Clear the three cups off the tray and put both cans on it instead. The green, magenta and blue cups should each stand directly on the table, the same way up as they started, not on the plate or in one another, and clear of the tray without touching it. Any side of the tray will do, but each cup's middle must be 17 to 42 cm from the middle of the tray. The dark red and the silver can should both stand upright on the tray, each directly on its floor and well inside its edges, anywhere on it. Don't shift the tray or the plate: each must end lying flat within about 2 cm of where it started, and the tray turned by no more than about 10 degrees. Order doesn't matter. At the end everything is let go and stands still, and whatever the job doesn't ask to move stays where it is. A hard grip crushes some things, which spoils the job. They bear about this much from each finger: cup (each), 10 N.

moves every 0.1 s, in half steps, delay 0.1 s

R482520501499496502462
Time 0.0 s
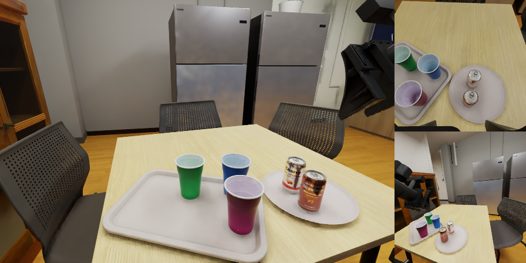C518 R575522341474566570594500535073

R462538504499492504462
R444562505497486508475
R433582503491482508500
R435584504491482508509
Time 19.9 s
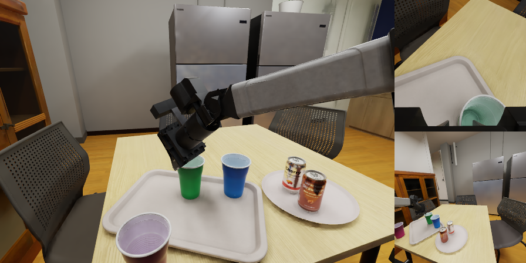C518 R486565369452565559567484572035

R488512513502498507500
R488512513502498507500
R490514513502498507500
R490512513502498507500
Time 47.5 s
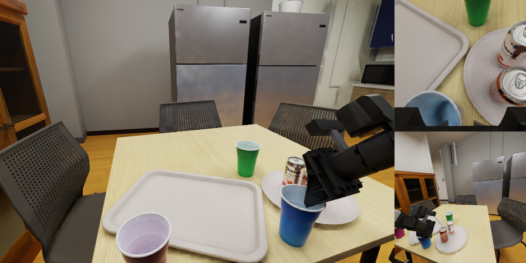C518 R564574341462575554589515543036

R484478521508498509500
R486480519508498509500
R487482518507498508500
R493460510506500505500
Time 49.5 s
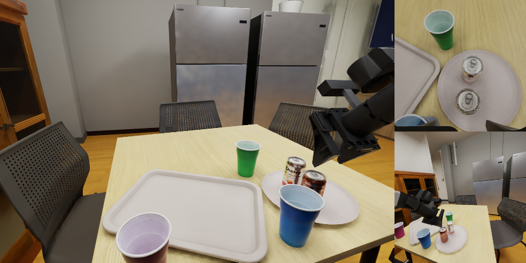C518 R577554353479575563596504528075

R516510495493502490500
R513510492493502492500
R512510491493502492500
R510510493493502492500
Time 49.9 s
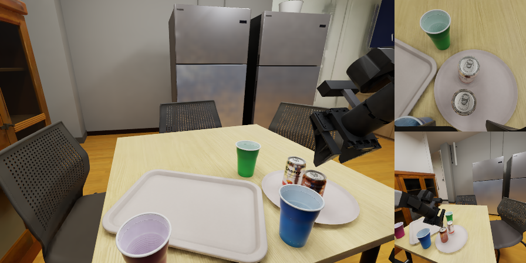C518 R578554354480576562596503527075

R510510493493502492500
R509510492494502495500
R506506492
R504504495
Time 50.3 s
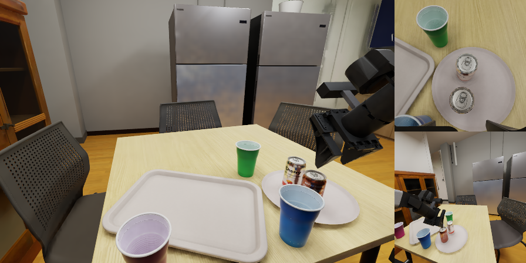C518 R579555353483577561597501526075

hold
hold
hold
hold
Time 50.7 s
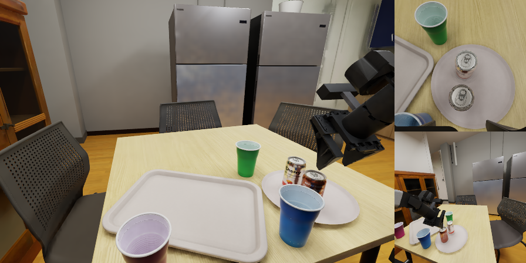C518 R579556352483578560597501526075

R494522521496500499500
R490544540492500497500
R490554547490500497500
R491556538490500497500
R492544534494500498500
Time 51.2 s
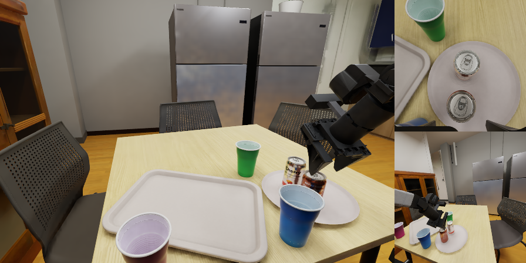C518 R578564357485583554597501526075

R492534531498500499500
R491528528500500500500
R493520522
R493516520502500501500
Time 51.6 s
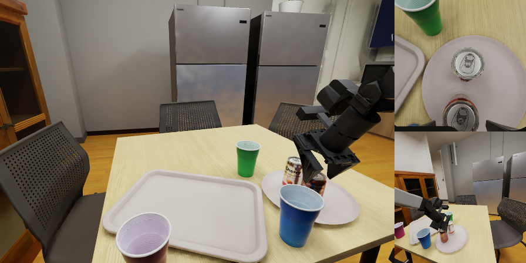C518 R578571360487586550597500525075

R494514518502500501500
R494514518500500500500
R495516514
R496516512498500499500
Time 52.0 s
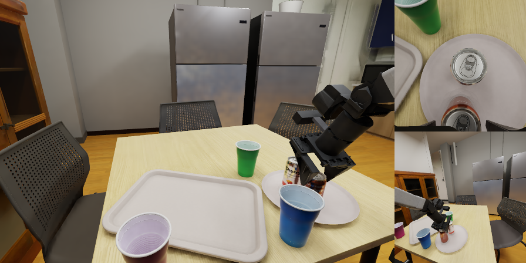C518 R578573361487587548597500525075

R496516509
R496512509498500499500
R496508505
R496504505
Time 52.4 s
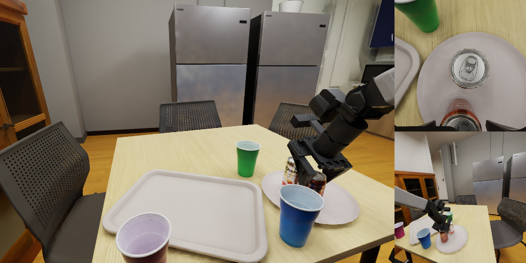C518 R577576362488588547597500525075

hold
hold
R498504499
R498504499
R498504499
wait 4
R498500499502500501460
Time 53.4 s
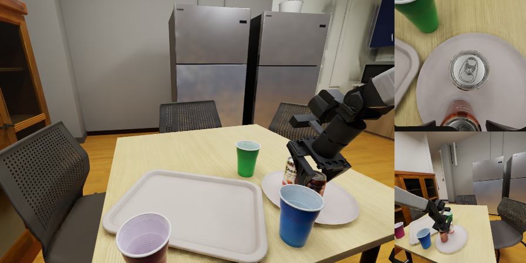C518 R577576363488588546597500525075

R500500500502500501460
R500500500502500501460
R500500500500500500460
R498500499500500500460
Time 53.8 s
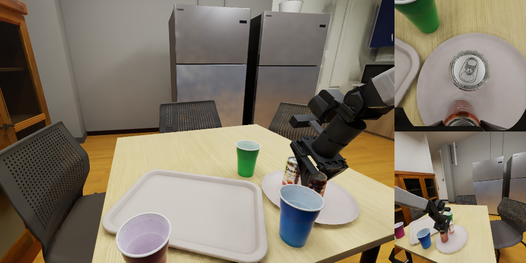C518 R577576363488588546597500525053

R498500499500500500460
R500458500
R500416500
R500418500
R498424509506500502490
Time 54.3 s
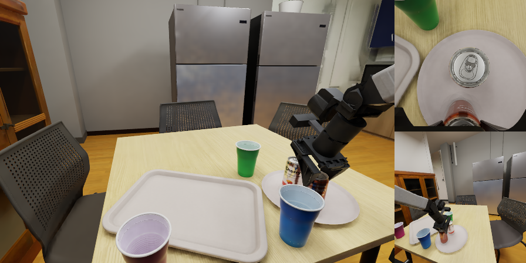C518 R578574362489589543597500525053

R498440509509500504490
R499452504508500503490
R497454508508500503490
R496452509510498503490
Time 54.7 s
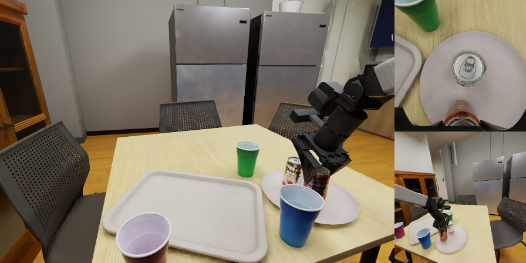C518 R578572361489590542597500525053

R495454514510500503490
R494464515510500503490
R496480512506500502490
hold
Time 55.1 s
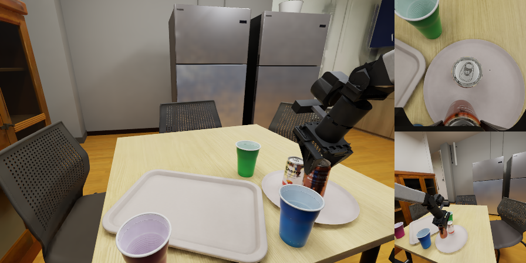C518 R577565363488588547597500525053

R500510497
R500510497
R500510497
R500510497
R500510497
R500510497
R501510498
R500508497
R500508497
R500508497
R501508498
R501508498
R501508498
R501508498
R501506498
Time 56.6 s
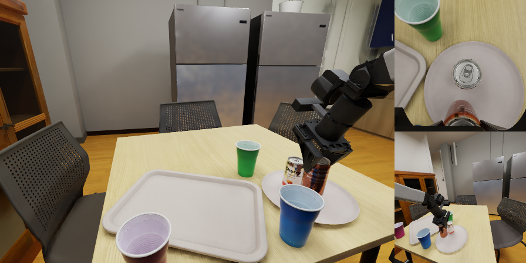C518 R577565363488587547597500525053

hold
R470496503500496500490
R442488507500490500490
R417484511500486500490
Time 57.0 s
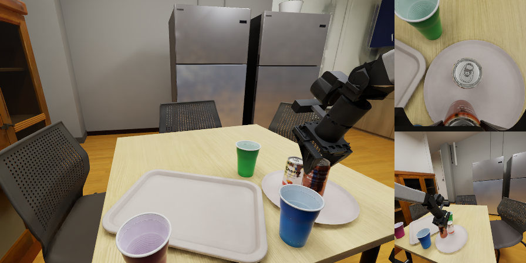C518 R576566363488588546597500526053

R399472515503484502490
R400466518503484502490
R406470515503484502490
R412478514500484500490
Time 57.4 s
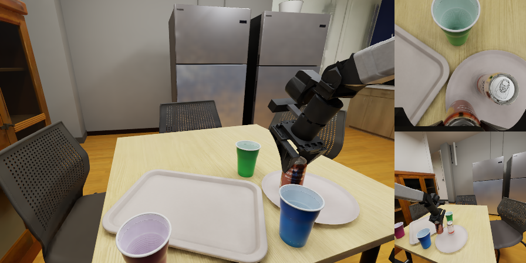C518 R561565365482588545593500536053

R416486510498484499490
R414490506498482499490
R412488504498482499490
R412486504498480499490
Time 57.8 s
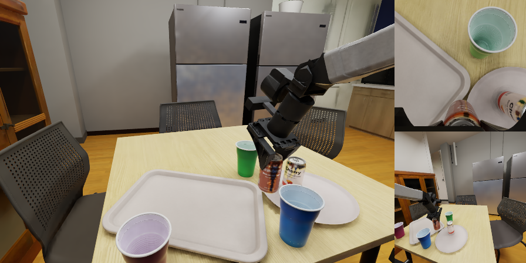C518 R547565367478588543589500545053

R410486508500480500490
R410488508500480500490
R412490504498480499490
R424508501498482499490
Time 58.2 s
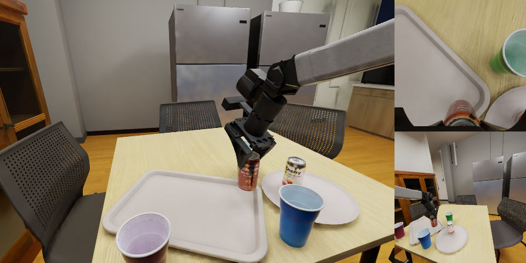C518 R532565370474587541585500553053

R438520496497484498490
R456528492497488498490
R465524497497490498490
R476518499500492500490
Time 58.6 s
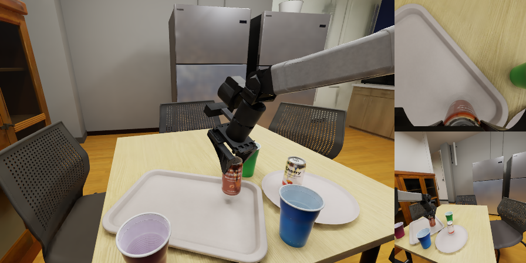C518 R522570370472588538581500559053

R480508503503494502490
R485500504505496504490
R484502505505496504490
R486508502
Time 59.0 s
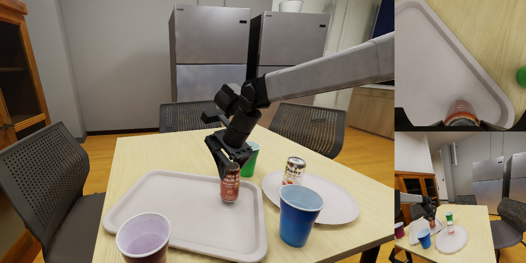C518 R521574370472589537580500560053

R487512500
R487520498
R488520496
R488514496
